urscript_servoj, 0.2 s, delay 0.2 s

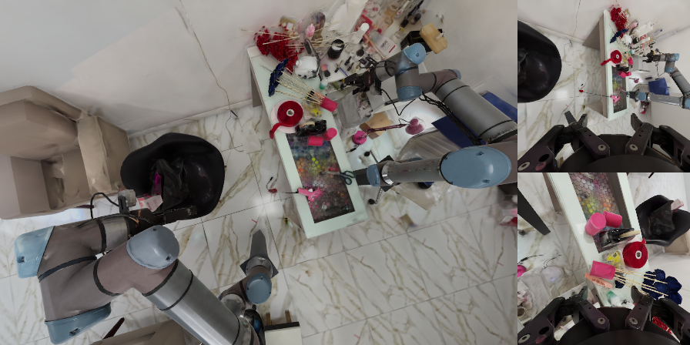R joints 63 -92 119 -124 -65 17, 525 -467 196, 30 31 -90, 59 68 43, 87. L joints 87 -85 59 -52 -123 203, 439 437 534, -21 -53 -82, -31 -76 58, 88. Camera 361 221 1114, 8 -6 -99, -58 -81 0
servoj([1.1077, -1.6111, 2.0757, -2.1688, -1.1390, 0.2937]) # right
rq_move(1) # right
servoj([1.5147, -1.4803, 1.0230, -0.9017, -2.1544, 3.5412]) # left
rq_move(0) # left

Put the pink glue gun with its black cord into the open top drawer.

servoj([1.5159, -1.5373, 2.0428, -2.1683, -1.2662, 0.2688]) # right
rq_move(0) # right
rq_move(1) # left
